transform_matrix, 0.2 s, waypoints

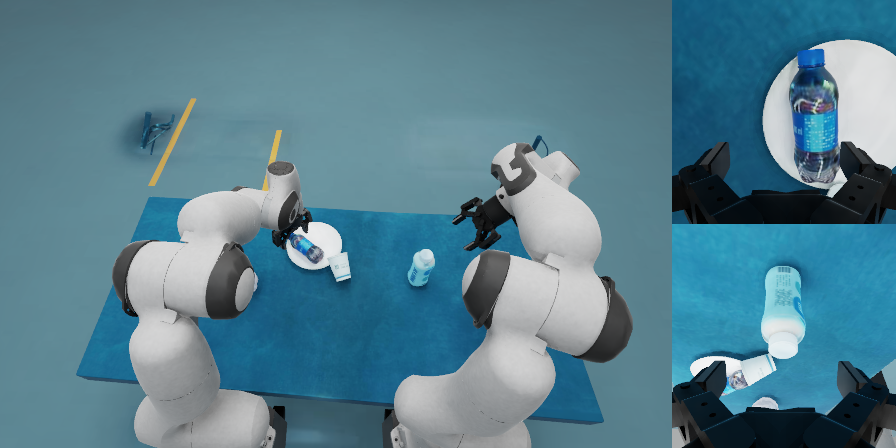R 489 -371 252, -11 58 -81, -98 -18 1, 85. L 552 134 128, -3 -1 -100, 70 -71 -2, 85. Camera -84 -15 1134, 57 1 -82, 1 -100 -1
right matrix: 0.141 -0.984 -0.112 0.489 -0.797 -0.180 0.577 -0.371 -0.588 0.007 -0.809 0.252; gripper: 0.085
left matrix: 0.712 0.701 -0.032 0.552 0.701 -0.713 -0.010 0.134 -0.030 -0.015 -0.999 0.128; gripper: 0.085

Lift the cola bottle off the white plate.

right matrix: 0.141 -0.984 -0.112 0.489 -0.797 -0.180 0.577 -0.371 -0.588 0.008 -0.809 0.252
left matrix: 0.687 0.727 -0.009 0.560 0.727 -0.687 0.002 0.119 -0.005 -0.008 -1.000 0.127
